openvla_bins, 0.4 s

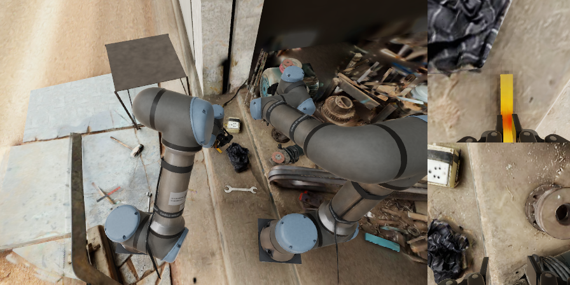R 286 -96 1081, -2 50 86, 100 -5 5, 45. L 8 16 1260, -1 50 87, -74 58 -34, 13. Camera 1073, 2 -50 -87

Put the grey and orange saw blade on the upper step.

128 128 128 128 128 128 129 128 128 128 127 128 127 77
